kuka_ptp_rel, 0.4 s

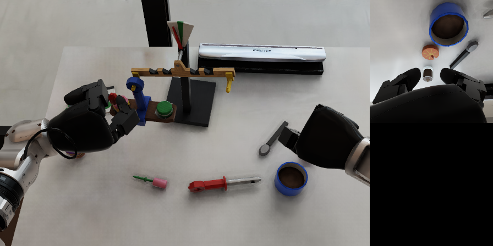R joints -38 -73 62 12 -61 -9 -36, 324 -226 65, 47 -15 -87, 29 96 0, 30, tips -13 58 126, -14 97 123, -48 37 56. L joints -44 45 -49 36 102 13 75, 388 110 122, 87 -26 -42, -27 -96 4, 13, tips 20 76 120, 24 96 125, 51 42 48. Camera -3 -26 708, 50 2 -87, -2 -100 -4

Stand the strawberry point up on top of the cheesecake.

R: GRIP(35.9)
L: PTP_REL {A1 -3.32, A2 0.52, A3 -9.48, A4 2.00, A5 -6.43, A6 5.92, A7 0.69}
L: GRIP(8.6)
